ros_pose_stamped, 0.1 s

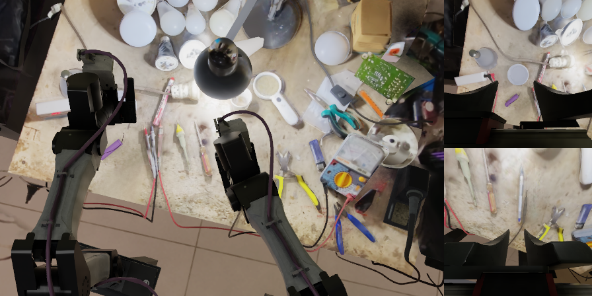R 292 7 69, 37 20 -91, 52 -85 3, 35. L 366 335 119, 68 19 -71, 26 -96 0, 86. Camera 122 0 1154, 20 6 -98, 29 -96 0
right_pose: {position: {x: 0.2920, y: 0.0073, z: 0.0692}, orientation: {x: -0.939, y: -0.267, z: -0.211, w: 0.046}}
right_gripper: {position: 0.0345}
left_pose: {position: {x: 0.3663, y: 0.3345, z: 0.1187}, orientation: {x: -0.915, y: -0.123, z: -0.380, w: 0.051}}
left_gripper: {position: 0.0865}

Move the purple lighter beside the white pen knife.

right_pose: {position: {x: 0.3159, y: -0.0479, z: 0.0903}, orientation: {x: -0.943, y: -0.280, z: -0.174, w: 0.049}}
right_gripper: {position: 0.0354}
left_pose: {position: {x: 0.3663, y: 0.3345, z: 0.1187}, orientation: {x: -0.915, y: -0.122, z: -0.381, w: 0.051}}
left_gripper: {position: 0.0868}
